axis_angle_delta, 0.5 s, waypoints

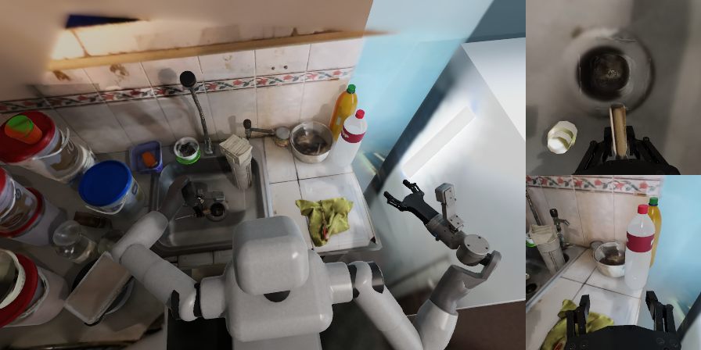R 262 -423 477, 89 40 -24, 41 -91 1, 72. L 442 287 25, 0 -8 -100, -99 -13 1, 19. Camera -101 22 1325, 48 -3 -88, -11 -99 -2

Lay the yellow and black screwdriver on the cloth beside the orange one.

left position: 0.3 0.0 2.8; rotation: -0.24 -0.96 -0.13 0.4; gripper: 0.0
